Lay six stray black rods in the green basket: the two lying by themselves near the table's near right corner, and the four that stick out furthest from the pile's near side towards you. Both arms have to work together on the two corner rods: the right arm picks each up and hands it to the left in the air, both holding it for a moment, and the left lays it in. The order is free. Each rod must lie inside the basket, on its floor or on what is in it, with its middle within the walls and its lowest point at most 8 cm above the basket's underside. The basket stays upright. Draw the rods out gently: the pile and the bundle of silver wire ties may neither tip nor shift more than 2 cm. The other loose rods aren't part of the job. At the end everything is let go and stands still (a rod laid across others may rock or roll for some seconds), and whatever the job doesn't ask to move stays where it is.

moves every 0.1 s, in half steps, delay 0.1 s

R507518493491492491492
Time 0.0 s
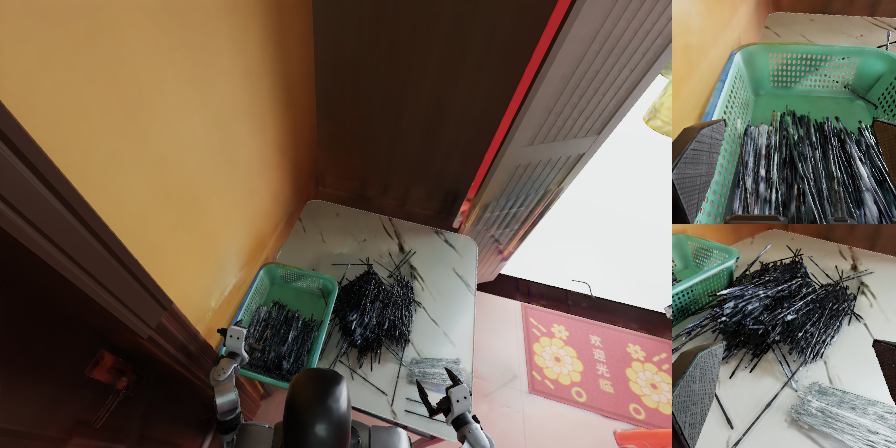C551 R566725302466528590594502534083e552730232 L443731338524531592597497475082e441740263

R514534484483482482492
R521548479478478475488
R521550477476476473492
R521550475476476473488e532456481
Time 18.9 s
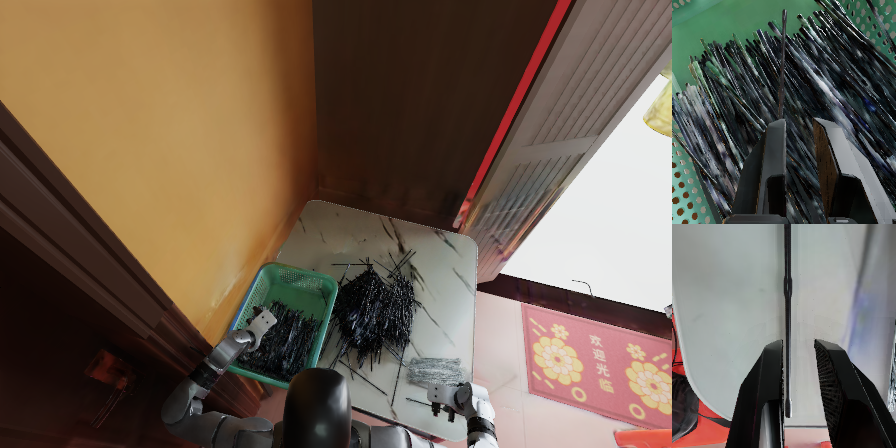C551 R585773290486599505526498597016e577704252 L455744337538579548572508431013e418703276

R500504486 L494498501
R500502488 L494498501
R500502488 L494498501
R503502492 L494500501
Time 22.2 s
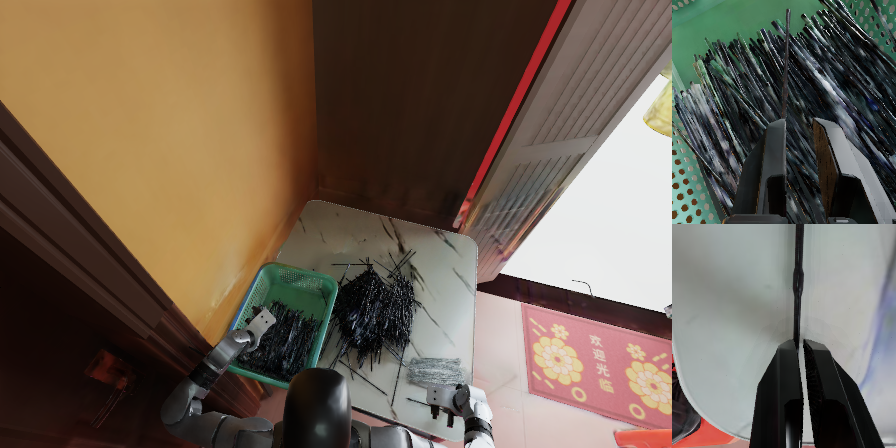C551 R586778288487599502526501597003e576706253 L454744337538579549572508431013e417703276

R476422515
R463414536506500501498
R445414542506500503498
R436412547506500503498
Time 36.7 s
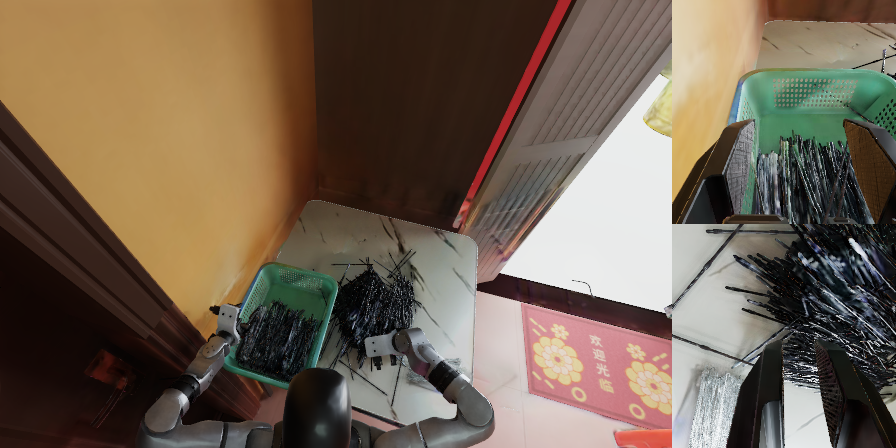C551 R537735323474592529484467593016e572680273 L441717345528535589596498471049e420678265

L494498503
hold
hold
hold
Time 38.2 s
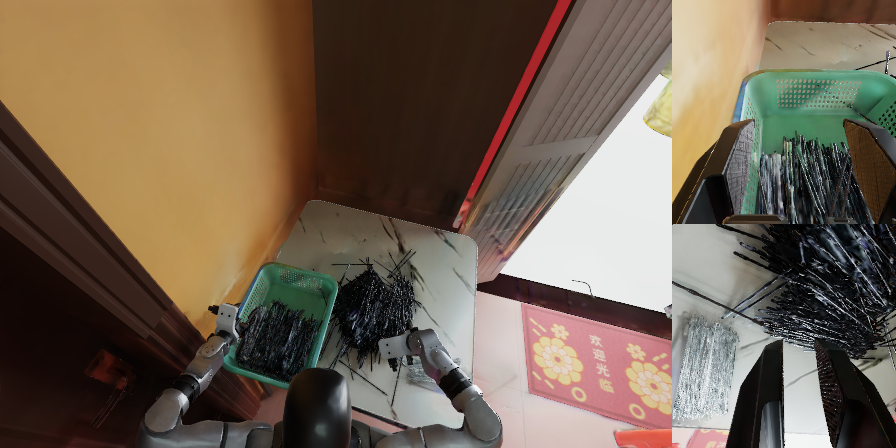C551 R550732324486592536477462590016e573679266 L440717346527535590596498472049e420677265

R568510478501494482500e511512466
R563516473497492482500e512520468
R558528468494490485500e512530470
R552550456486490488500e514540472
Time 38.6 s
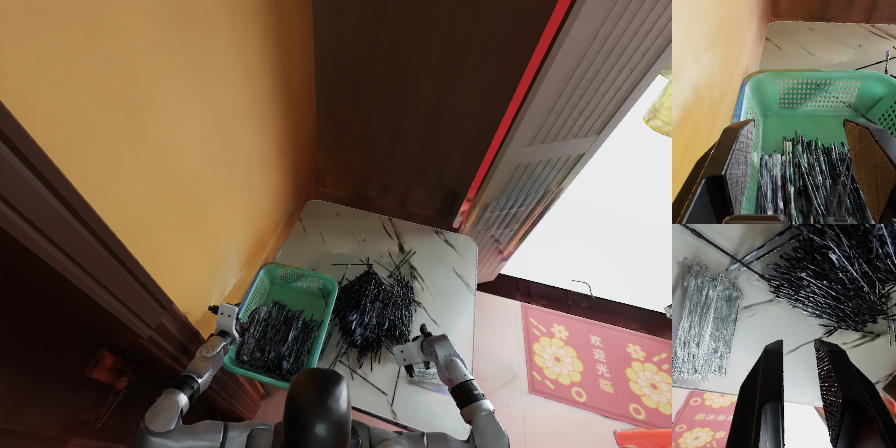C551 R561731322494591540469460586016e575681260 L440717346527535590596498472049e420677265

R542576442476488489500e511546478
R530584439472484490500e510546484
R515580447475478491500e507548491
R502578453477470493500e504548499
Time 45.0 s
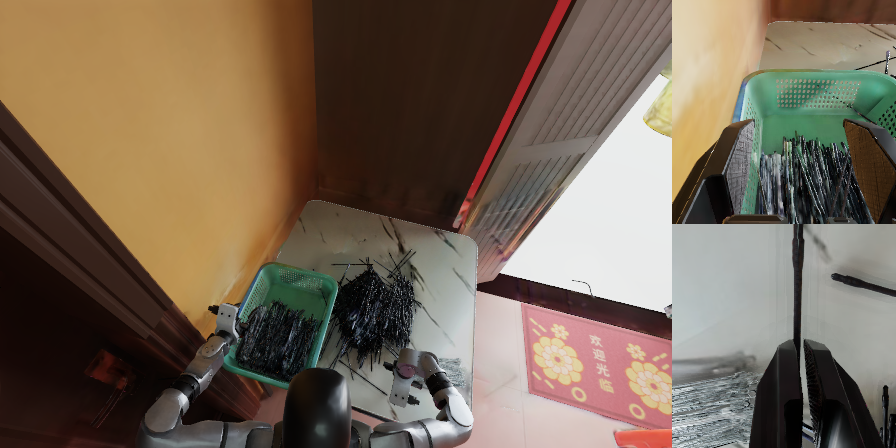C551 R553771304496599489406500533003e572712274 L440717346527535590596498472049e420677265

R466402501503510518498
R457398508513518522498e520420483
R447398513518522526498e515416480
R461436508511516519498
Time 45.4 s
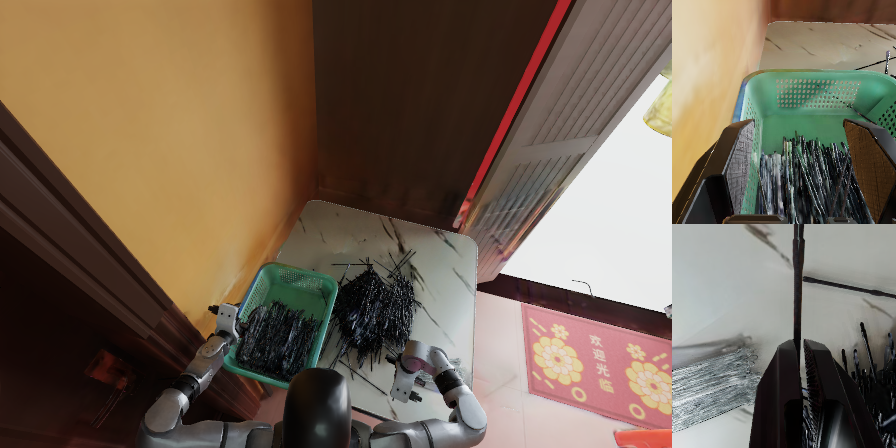C551 R549754304487599492409491540003e575702272 L440717346527535590596498472049e420677265

R472474502504506514498
R491492505503502506498
R499494506
R501496504
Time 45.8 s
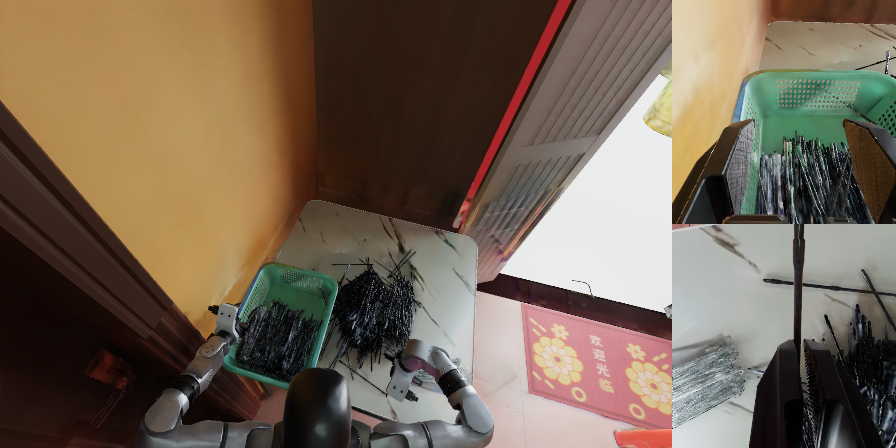C551 R545749304479598496412483544003e576696270 L440717346527535590596498472049e420677265

R501496504
R501496504
hold
hold
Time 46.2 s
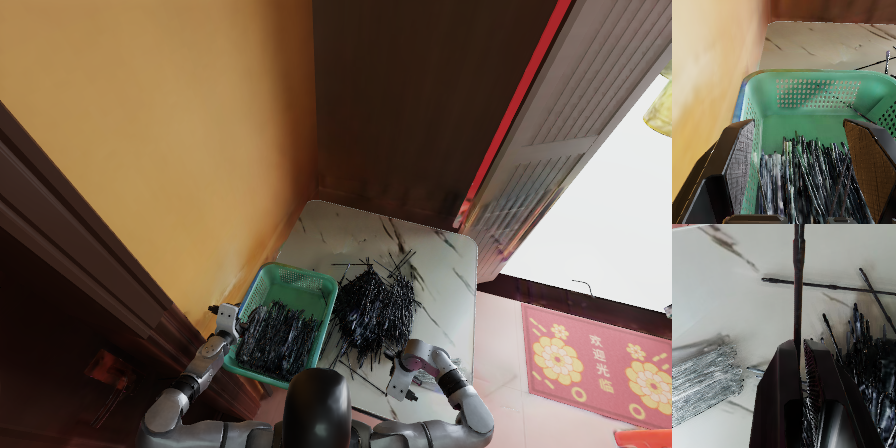C551 R544749305479598496412483544003e576696271 L440717346527535590596498472049e420677265

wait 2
R471498510503502504498
R442498520503506508498
R424500523503506510498
R426504520501508510498
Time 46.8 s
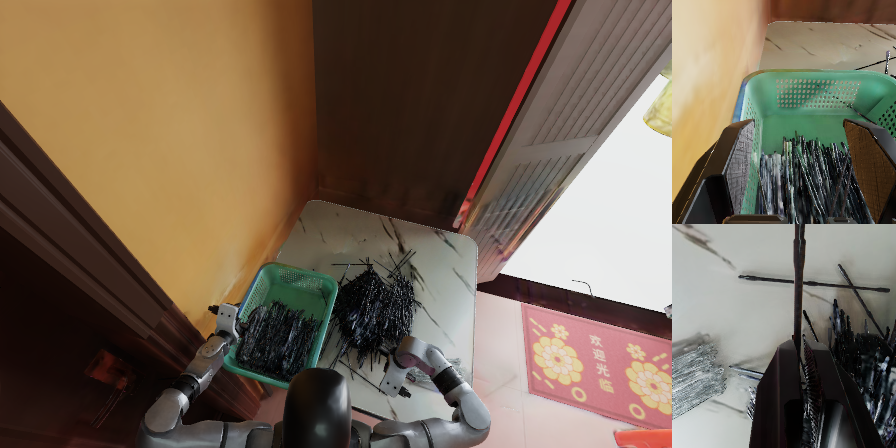C551 R538748308476597499413479546003e575699273 L440717346527535590596498472049e420677265

R426504522503508508498
R428504522503508508498e480518543
R428504522505508507498e476514544
R426506520503508508498
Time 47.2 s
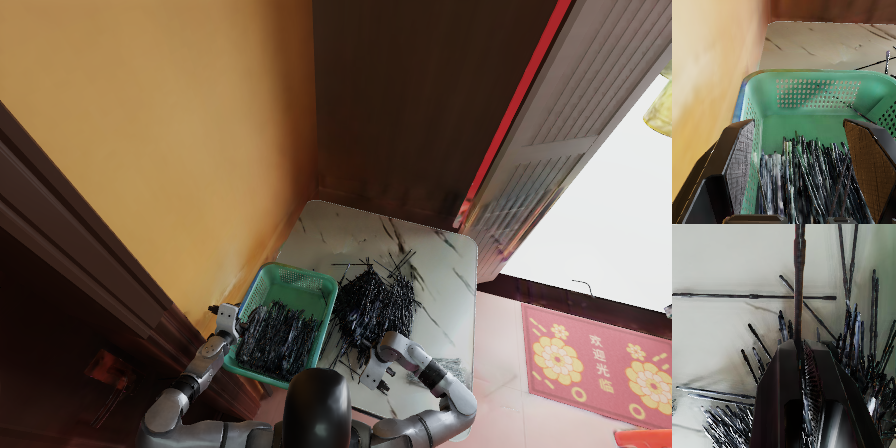C551 R525747312470595503417472549003e572704281 L440717346527535590596498472049e420677265

R424508521503508508498
R427504524505508507498
R427502526505508507498
R427502528507508507498e457508542
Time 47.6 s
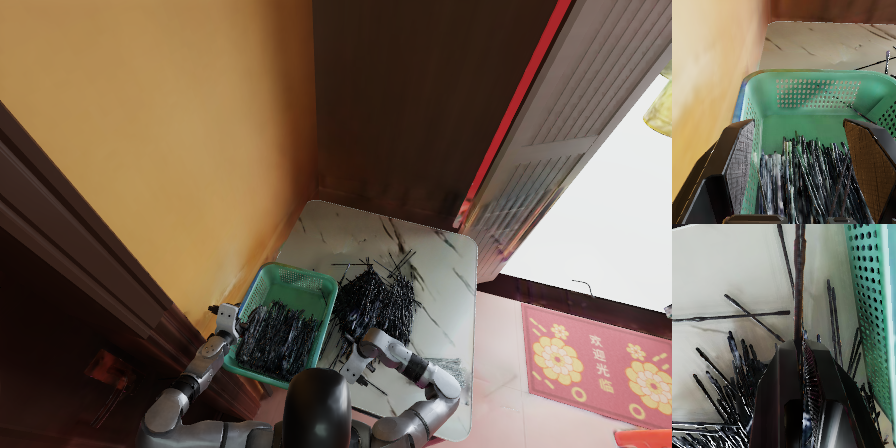C551 R511747316464593505422467552003e565708289 L440717346527535590596498472049e420677265

R429504530507510507498e455506543
R427506528505508507498
R425506527505508509498
R426504531509508509498
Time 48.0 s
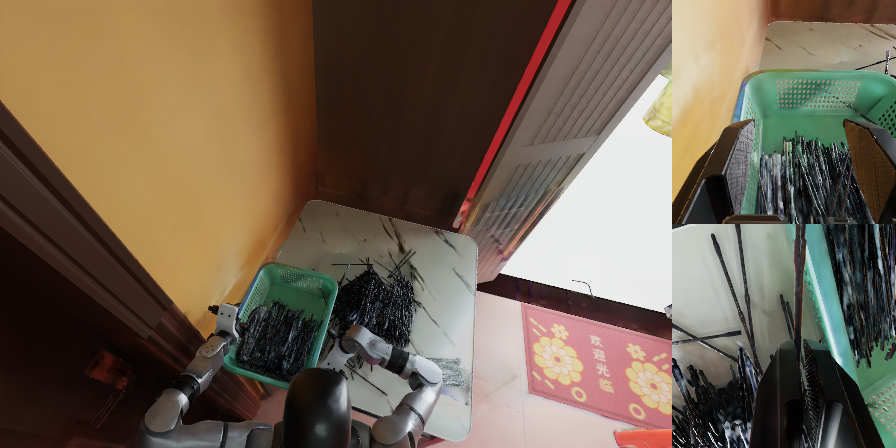C551 R497748320459591509426461555003e557711296 L440717346527535590596498472049e420677265

R426502531509508509498
R426500531509508509498
R426500533509508509498
R424500533509508509498
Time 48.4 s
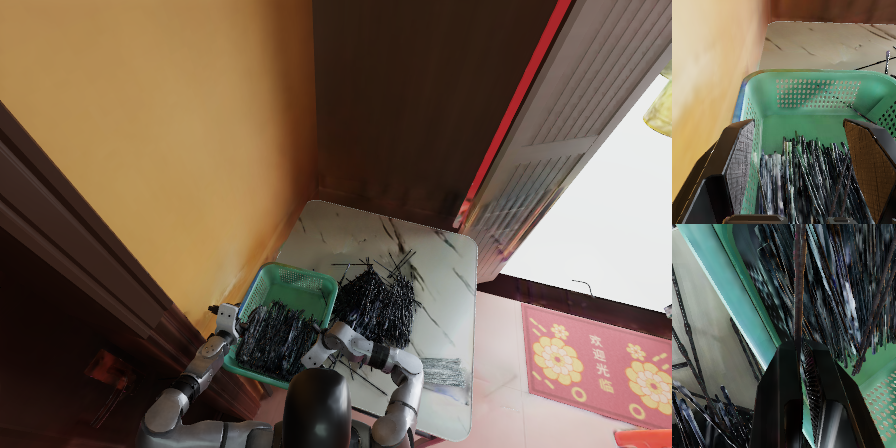C551 R484748325455588514431456558003e546713300 L440717346527535590596498472049e420677265

R424500533511508509498
R426506533511508509498
R430512532511508509498
R437512529509506509498
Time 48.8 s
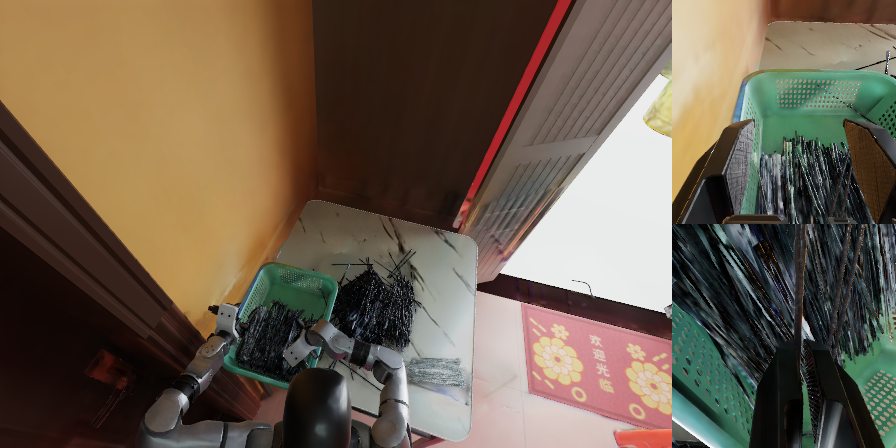C551 R471750330451585519438450560003e535714303 L440717346527535590596498472049e420677265

R454506521509504505498
R466510515508502503498
R469514510508500503498
R469516506509498505498
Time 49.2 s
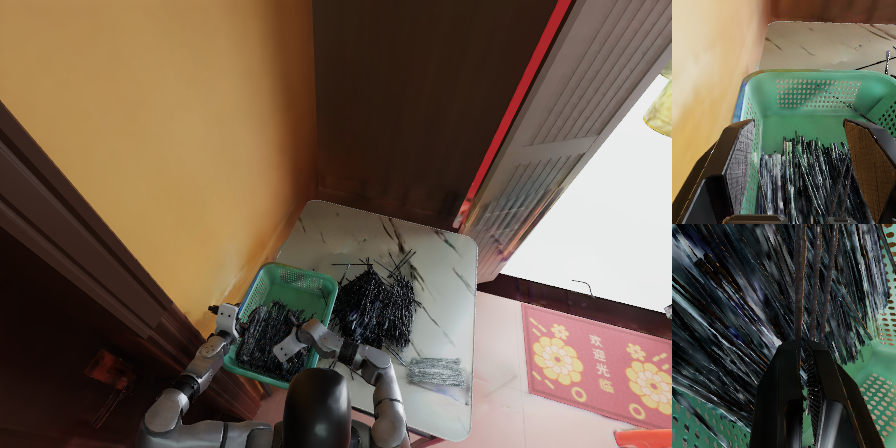C551 R463753334449583524443447562003e528715302 L440717346527535590596498472049e420677265

R475514506506496503498
R478510503506496503498
R478508499506496501498
R477504497506496501498
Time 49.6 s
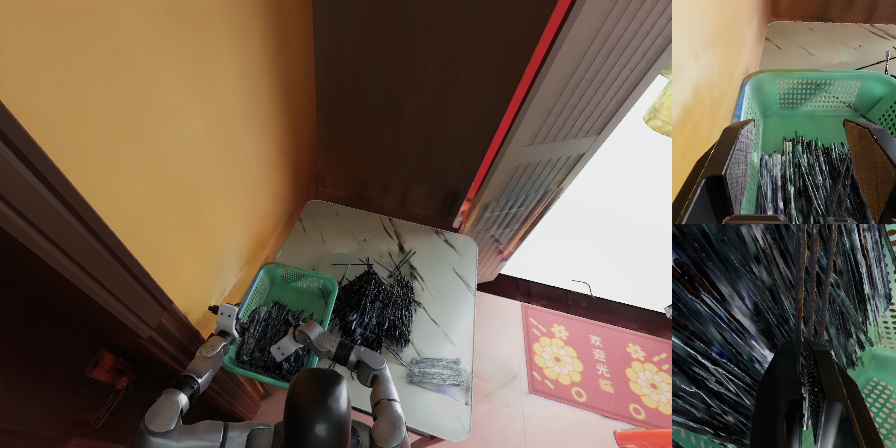C551 R461756335448582525444445562003e525716302 L440717346527535590596498472049e420677265

R479506497506496501498
R482504499506496501498
R480504499506496501498
R481502497504494501498
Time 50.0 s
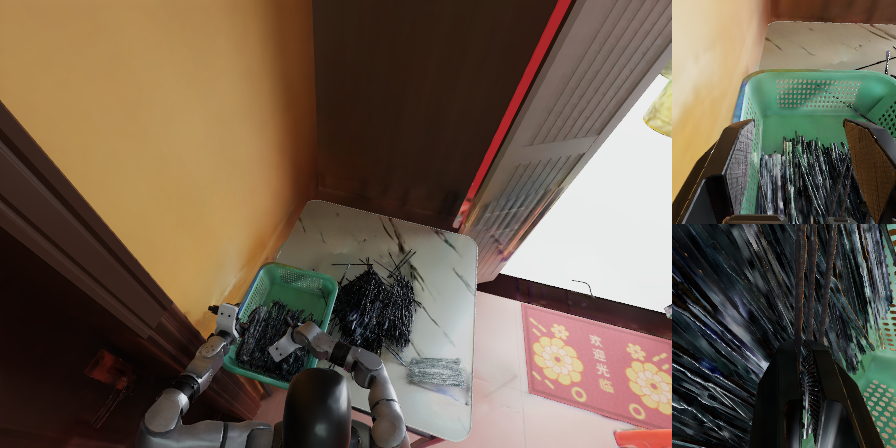C551 R460758336448581527445444563003e524716301 L440717346527535590596498472049e420677265

R485498496504494501514
R487494494504494501508
R487492492504494501500
R485492492504494501500
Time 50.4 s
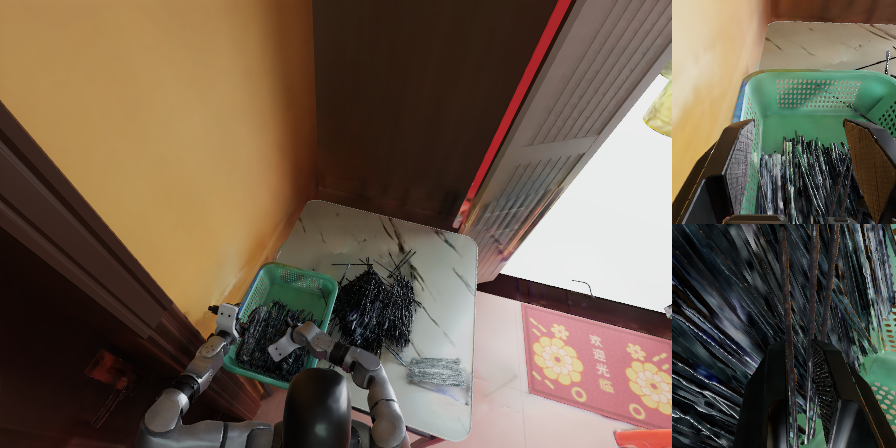C551 R459759336448581527446444563012e523717301 L440717346527535590596498472049e420677265

R485492492504494501500
R489494495504496499500
R494496497
R496496499
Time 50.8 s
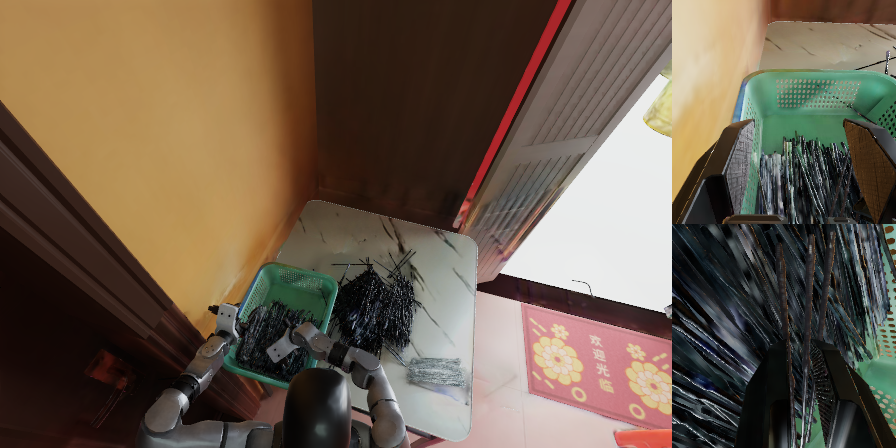C551 R458758336447580527445443561011e522716301 L440717346527535590596498472049e420677265

hold
hold
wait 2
R510472497503484495500
R519444493507470489500
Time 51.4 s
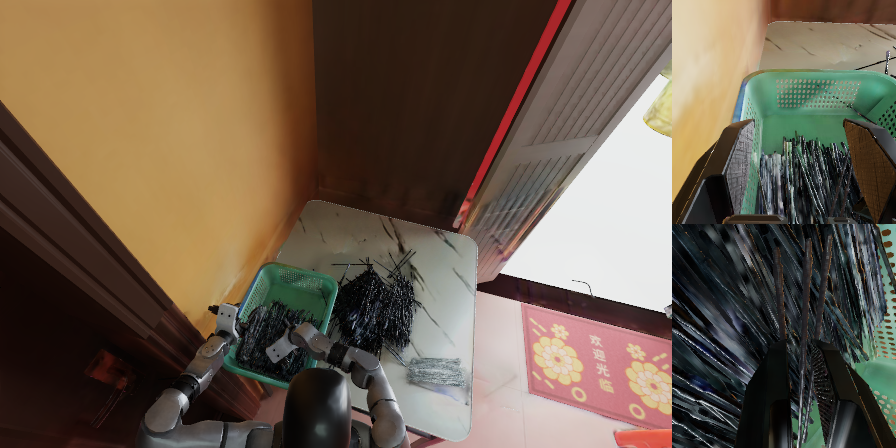C551 R458757336447581527443443560011e523715301 L440717346527535590596498472049e420677265

R530438484506460485500
R539450476504460485500
R554472468502460486500
R563484463504458485500
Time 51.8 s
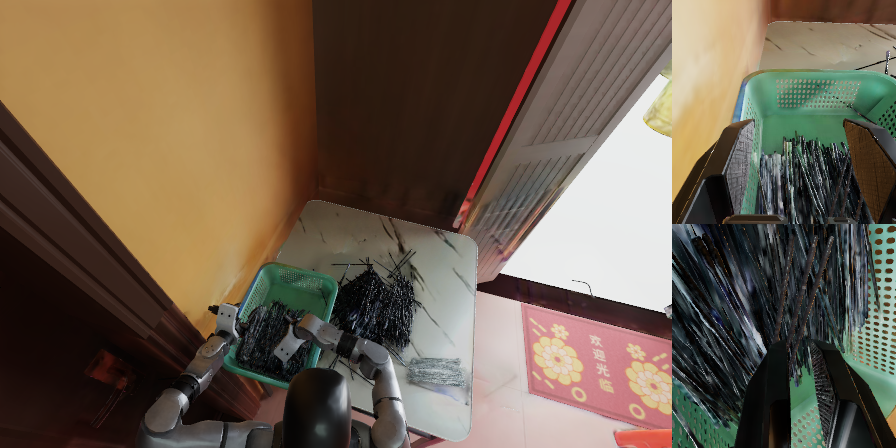C551 R464748334450585520426447542011e529710305 L440717346527535590596498472049e420677265

R567492458504456487500
R571498456502456486500
R544500468499472492500
R544498470501472492500
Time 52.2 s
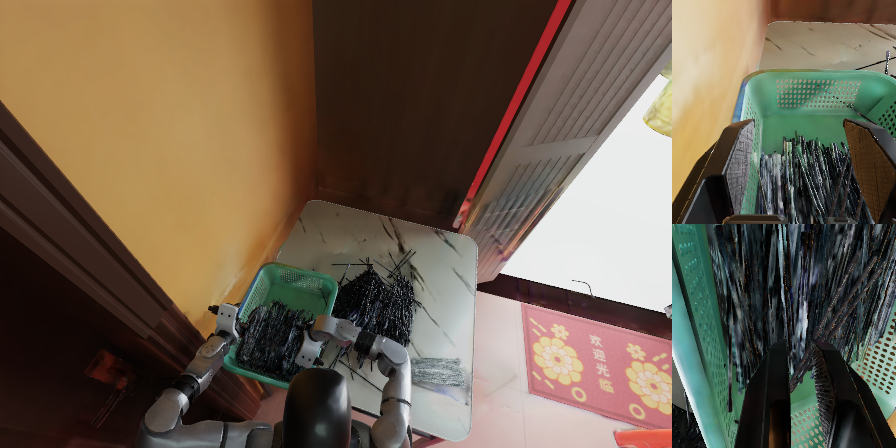C551 R477747328455589511414454520011e539707305 L440717346527535590596498472049e420677265

R556500466503468490500
R549500477501476492500
R548500471501474492500
R558500468501468490500
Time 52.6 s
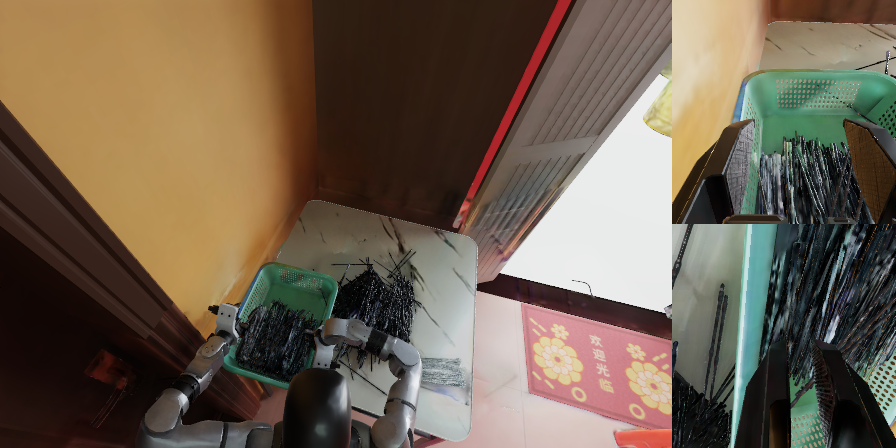C551 R486747324459591507409459504011e546705304 L440717346527535590596498472049e420677265

R547500475501476492500
R546500471501474492500
R558500470501470490500
R549500477501476492500
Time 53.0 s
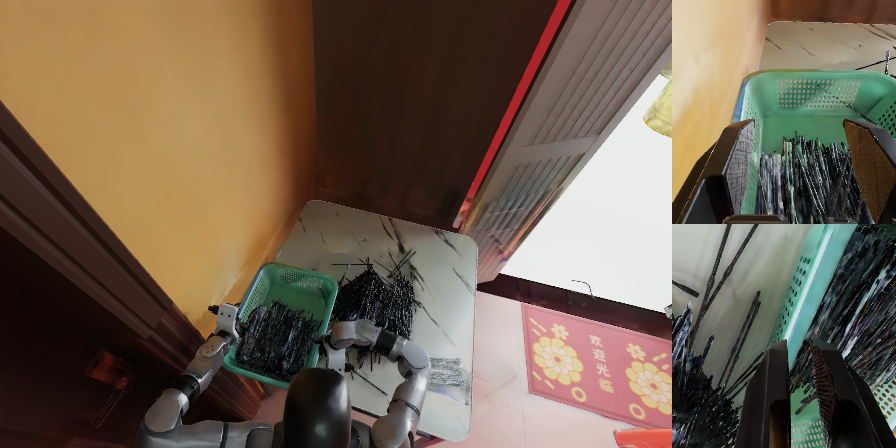C551 R495747320465594503407466487011e551703302 L440717346527535590596498472049e420677265

R549506473499474490500
R557514472500470488500
R573528474504464485500
R571538476506460485500
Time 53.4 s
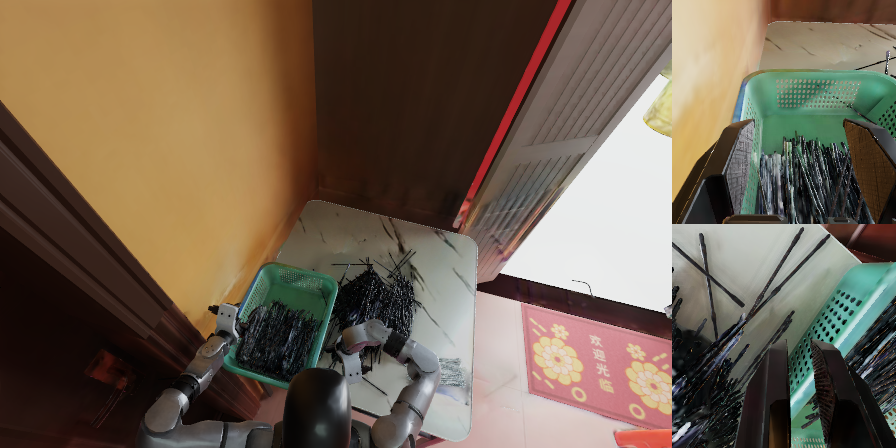C551 R505748316472596499409473469011e556701300 L440717346527535590596498472049e420677265

R570546478506460483500
R568548480506460483500
R547530489503476490500
R549530491505476489504
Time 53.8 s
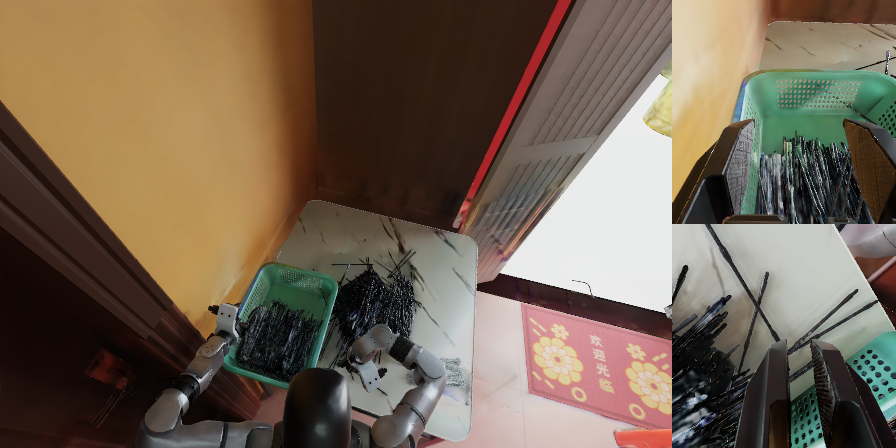C551 R516756311482598496418483446011e559704297 L440717346527535590596498472049e420677265

R555536488505472489500
R547530491505478489500
R540528494505480489500
R537532493505480489500
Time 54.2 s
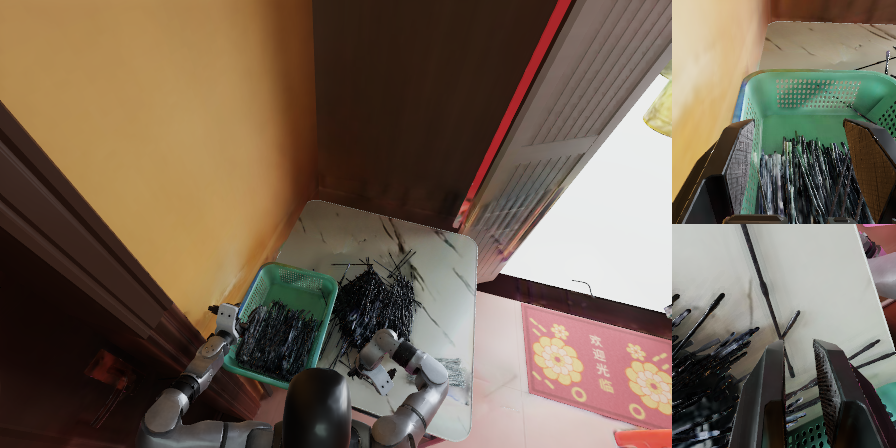C551 R523762309488599497427489433014e561708294 L440717346527535590596498472049e420677265

R539538490503478490500
R524522497503486494500
R520520501503488494500e504494497
R516522498501490494500e504488501
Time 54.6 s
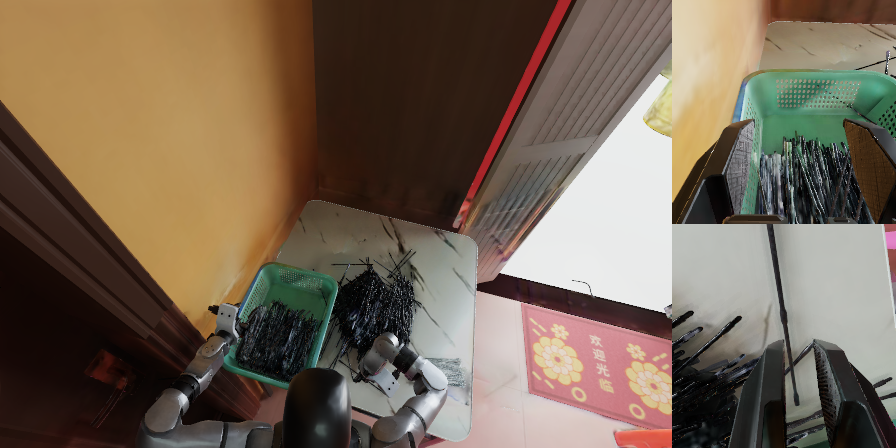C551 R527767308493600498435494424014e561712292 L440717346527535590596498472049e420677265

R518526496501490492500
R515526492499492494500
R513520492499494496500
R511518494499496496500e504488501
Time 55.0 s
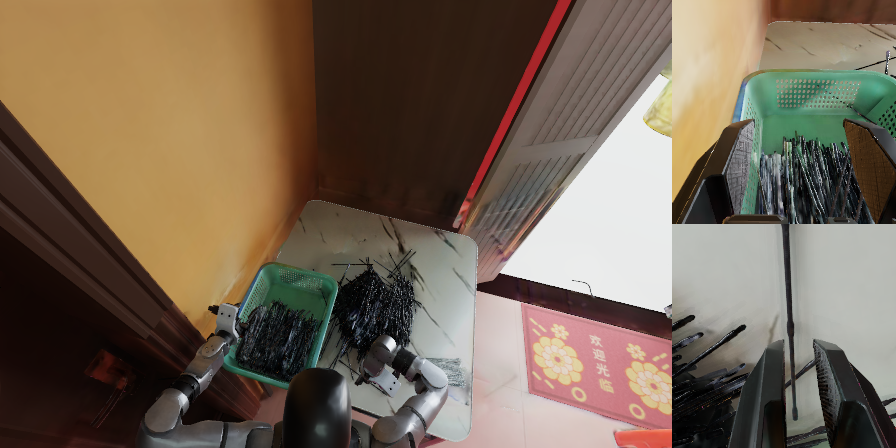C551 R529770309496600500440497420014e561711292 L440717346527535590596498472049e420677265

R511516492497496496500e503482506
R513518490497496496500
R512520488497496496500
R511514494
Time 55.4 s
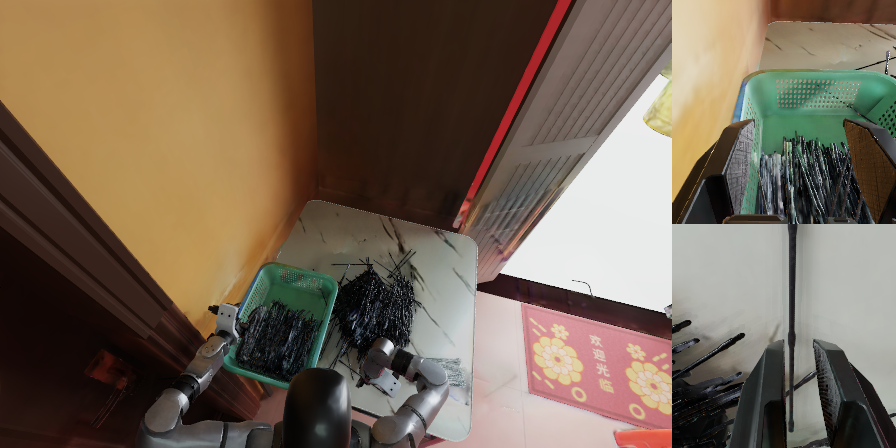C551 R530773308497600501444499417014e561709293 L440717346527535590596498472049e420677265

R511508494
R507506493e502490502
R507504493e502490502
R507504493496504499500
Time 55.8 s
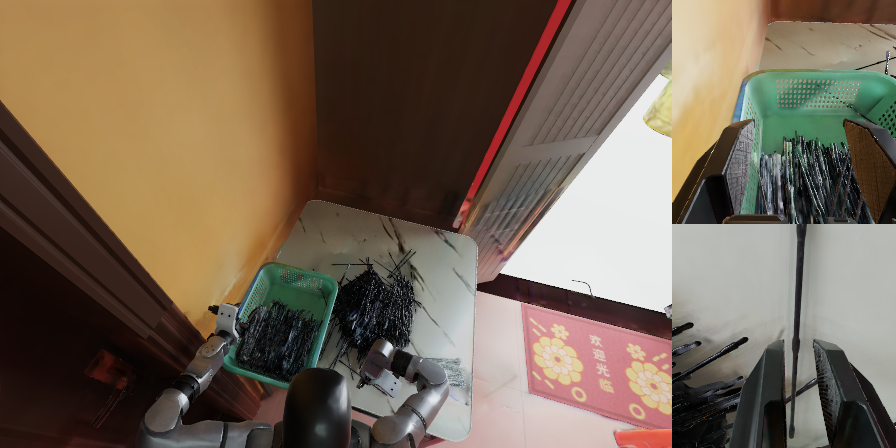C551 R530773309498600502446501416014e561709293 L440717346527535590596498472049e420677265

R507504489494504499500
R505502495
R504502497
hold
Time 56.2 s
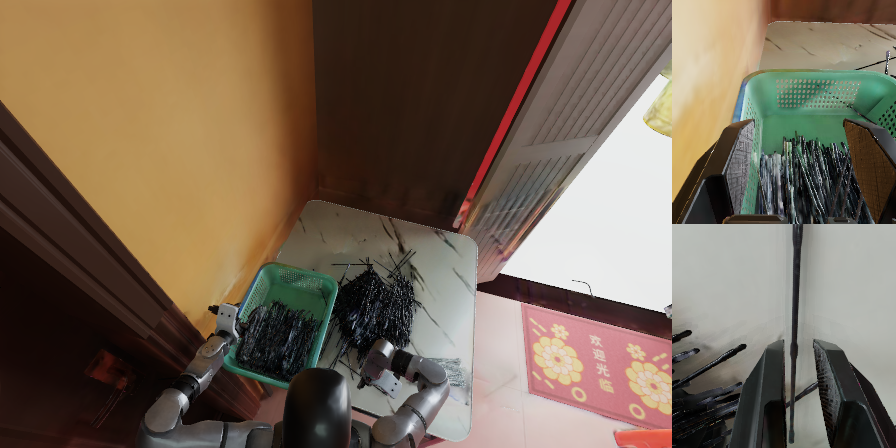C551 R531774308498600500445499417014e561708293 L440717346527535590596498472049e420677265

hold
hold
hold
hold
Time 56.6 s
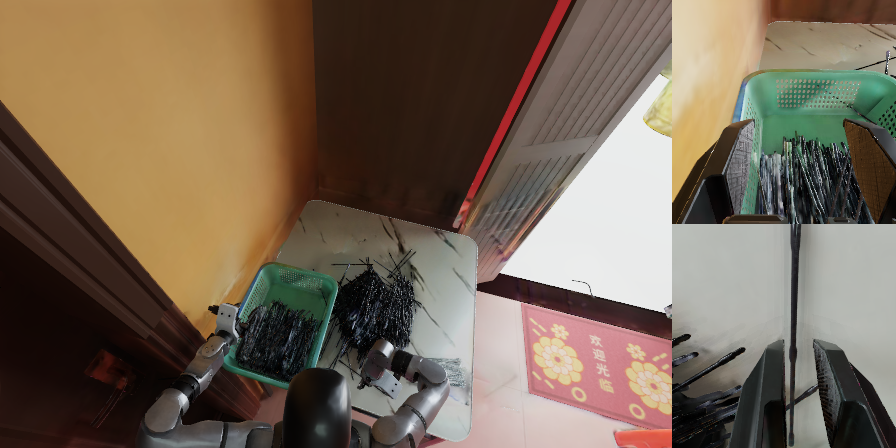C551 R531774308499600500444499417014e561708293 L440717346527535590596498472049e420677265

R502502502
R503508504
R503512506
R503510506
R498510502
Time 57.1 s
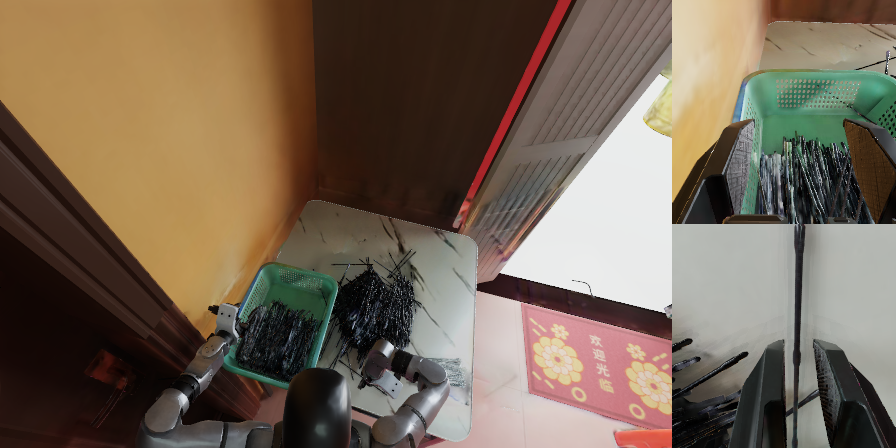C551 R531775308498600499444499417014e561708293 L440717346527535590596498472049e420677265

R498512500e497494506
R498516500e495494507
R500514498
R502514498
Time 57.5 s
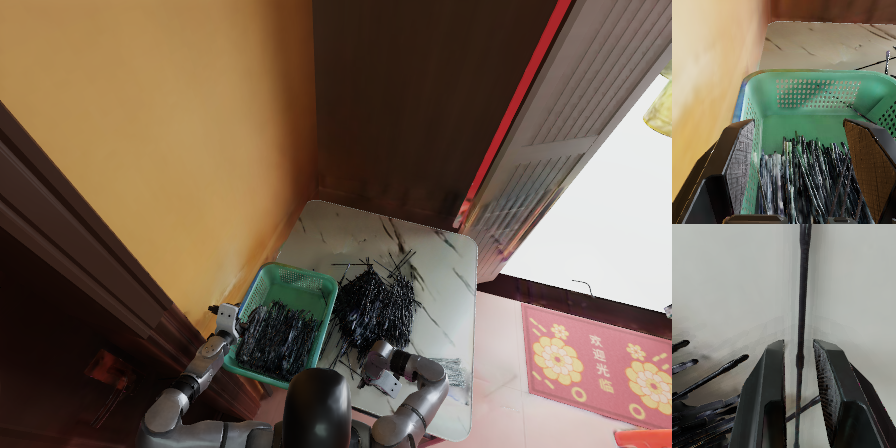C551 R531777308498600500444499417014e561708294 L440717346527535590596498472049e420677265

R500512500
R500514500
R498514500
R500500500
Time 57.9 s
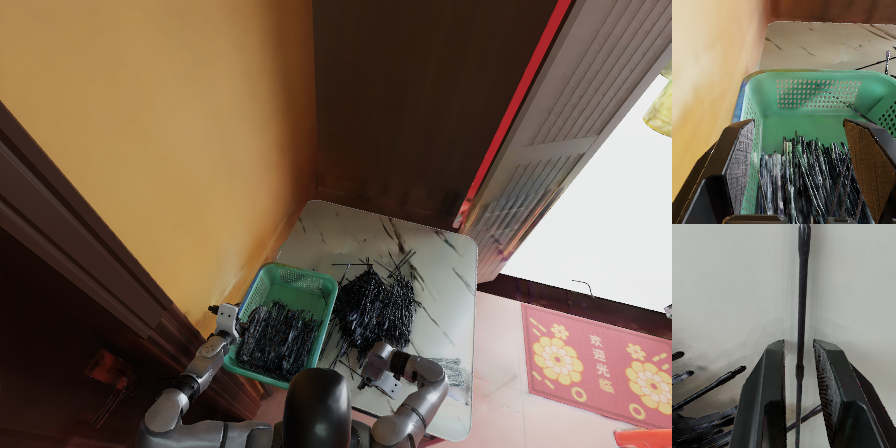C551 R532778308498600499444499417014e561708294 L440717346527535590596498472049e420677265

R500500500
R500500498
hold
R500500502500500500494
R500500502500500500494
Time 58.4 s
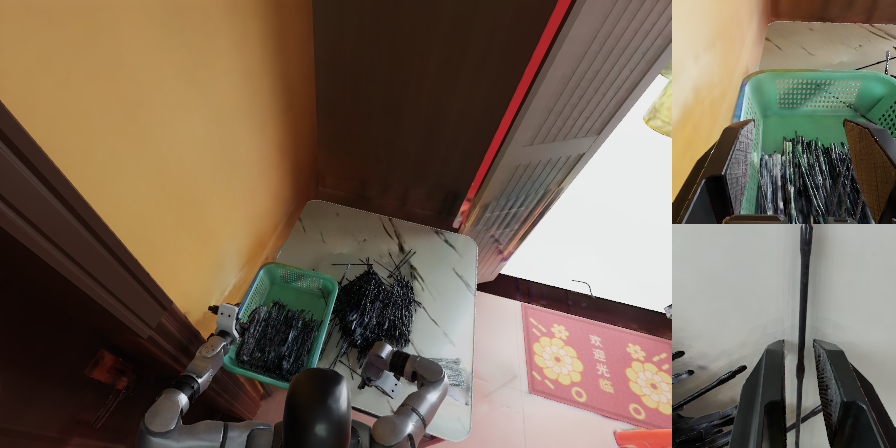C551 R531778308498600499444499417012e560708294 L440717346527535590596498472049e420677265

R500502502502500500489
R500502500502500500492
hold
hold
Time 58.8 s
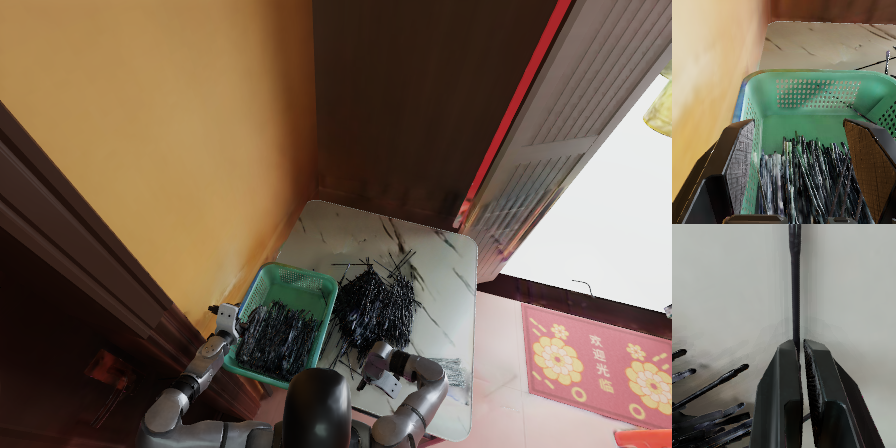C551 R532778309499600500444499417003e560708294 L440717346527535590596498472049e420677265

hold
R503478490495500493498
R505454479490500485498
R500428468486502488498
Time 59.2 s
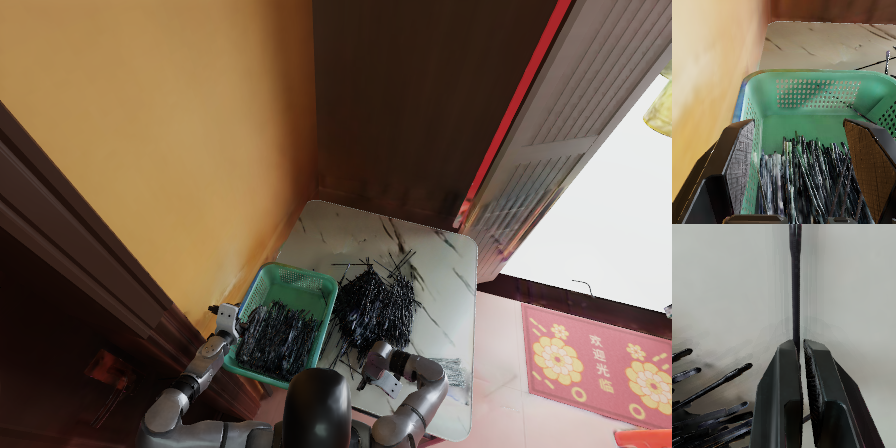C551 R532776308502600500443501418003e560707294 L440717346527535590596498472049e420677265

R491416463489504495498
R483410466492512503498e510428503
R477408469493518507498e510422499
R474412475491528511498
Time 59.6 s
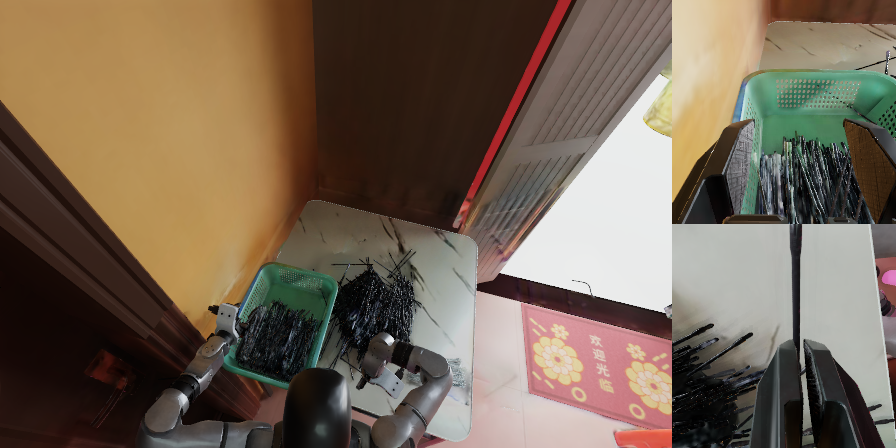C551 R532761305505600498440501420003e561698296 L440717346527535590596498472049e420677265

R471416480490534514498
R478448487493522511498
R486478488493510507498
R495498493
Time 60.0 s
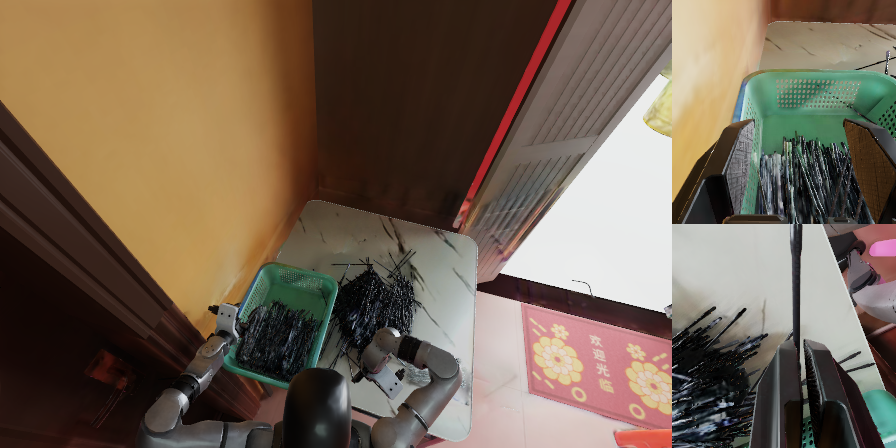C551 R528749304499600495428496430003e562687294 L440717346527535590596498472049e420677265

hold
hold
hold
hold
R473496512499516506498
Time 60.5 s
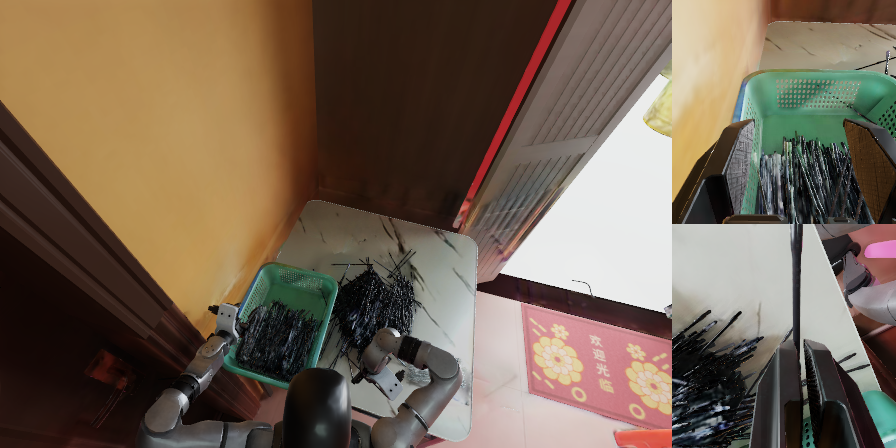C551 R528749303499600494428495431003e562687295 L440717346527535590596498472049e420677265

R447496524498530512498
R432498532498540516498
R430498534498542516498
R430496534498544516498
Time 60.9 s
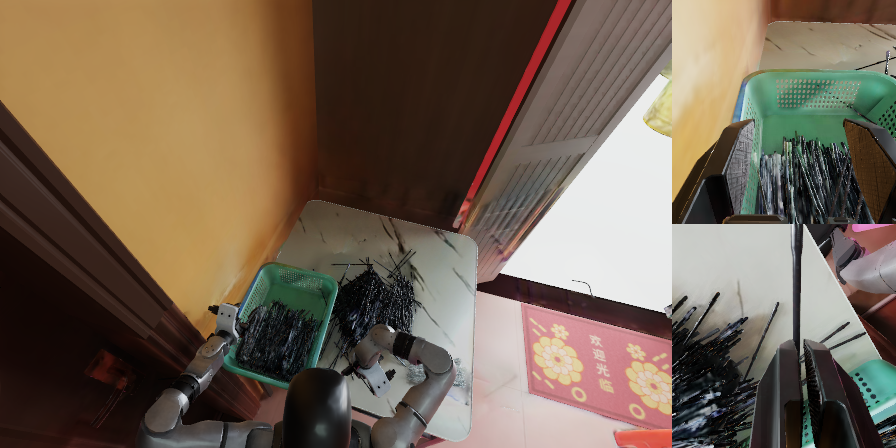C551 R519748306491599493419488443003e559688297 L440717346527535590596498472049e420677265

R428496536499544518498
R428496536499544518498
R429494538499544518498
R429494538499544518498
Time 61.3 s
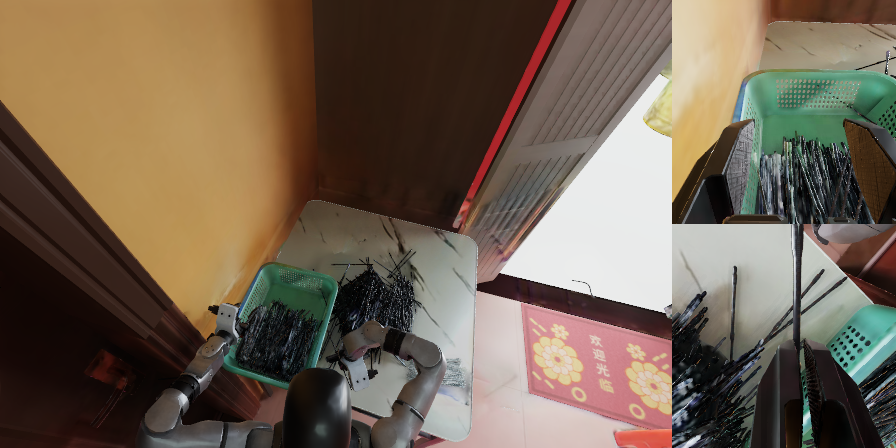C551 R507748311479598495409479465003e555690301 L440717346527535590596498472049e420677265

R429494538499544518498
R427496539499544518498
R427496539499544518498
R427496541501544518498
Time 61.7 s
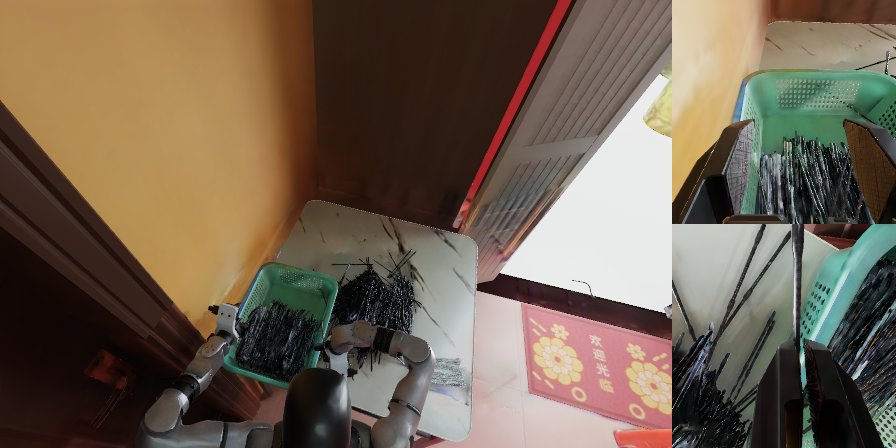C551 R494749317469595499405469490003e549693304 L440717346527535590596498472049e420677265

R427494541501544520498
R427494543501544520498e463532509
R427494543501544520498e459532508
R427492545501544520498
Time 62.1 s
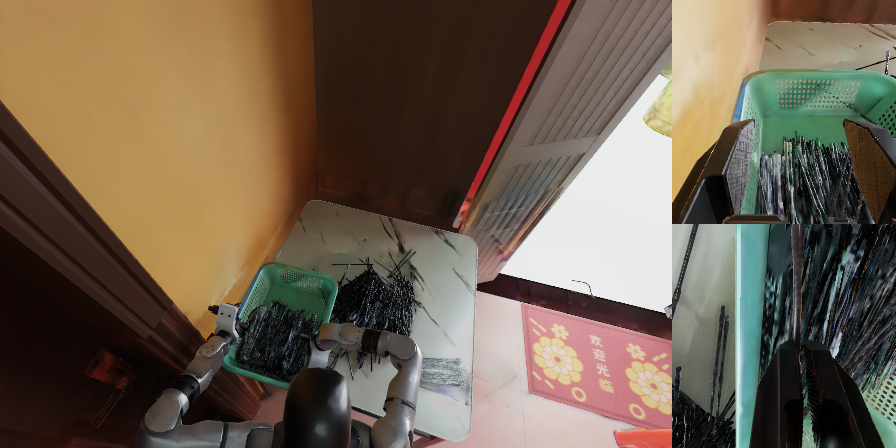C551 R481750322460591506410460515003e542698306 L440717346527535590596498472049e420678265

R432490548503546518498
R432492546503546518498
R432492546503546518498
R439502543501542518498
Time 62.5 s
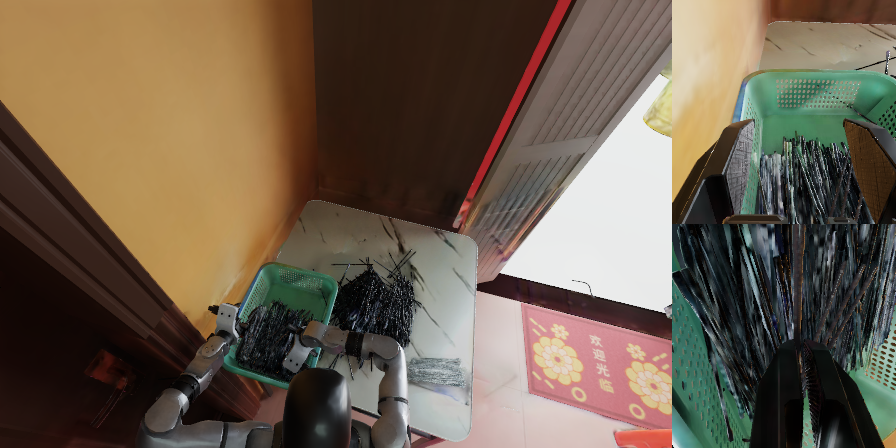C551 R468750328454587517421452537003e533702307 L440717346527535590596498472049e420678265

R451508539501538518498
R464508533502530514498
R475510526503522510498
R483512521503516508498
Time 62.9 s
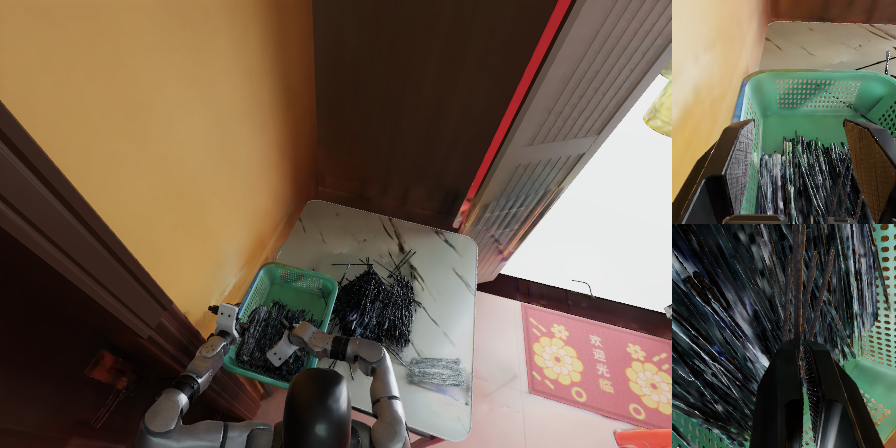C551 R460753333452584526435446553003e524706305 L440717346527535590596498472049e420678265

R486512514503512506498
R488508512505508503498
R487506510505506503498
R489504508505504503498
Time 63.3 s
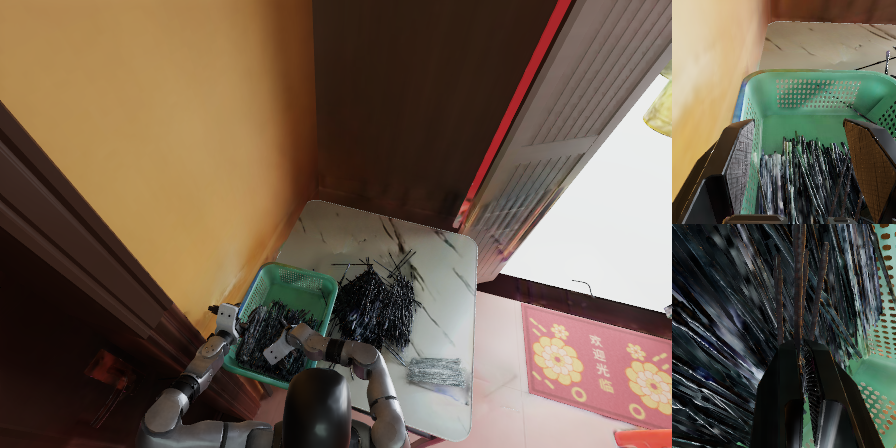C551 R457756335452583529441445559003e521709304 L440717346527535590596498472049e420678265

R491506507505504503498
R491504507
R491504507504504501498
R493502505
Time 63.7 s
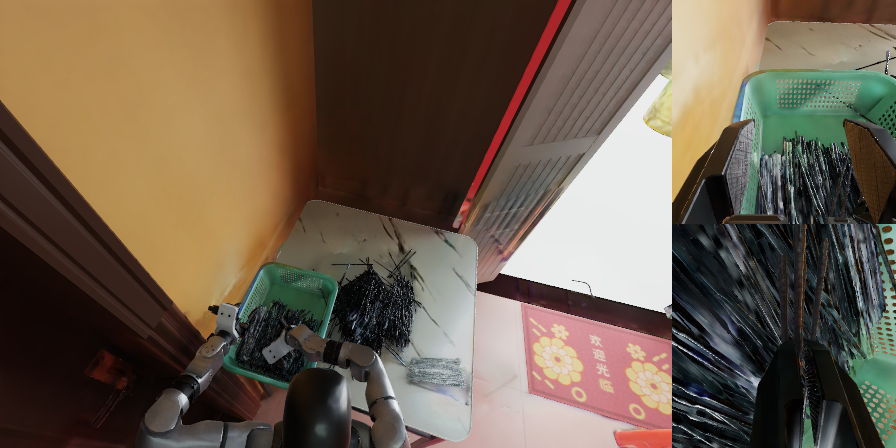C551 R457758336451582531444444561003e520710303 L440717346527535590596498472049e420678265

R494500503504500499514
R494498497502498500508
R495498497
R497500496
